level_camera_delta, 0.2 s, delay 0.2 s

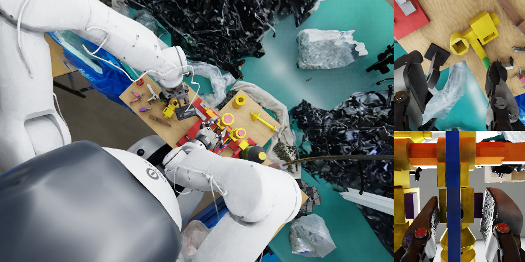R 90 797 90, 56 59 58, -71 -1 70, 43. L -83 814 188, 1 97 -23, -94 -7 -34, 61. Camera 985, 0 100 8, 100 0 0

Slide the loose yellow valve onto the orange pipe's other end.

R500500500500500500457 L487514493514529492499
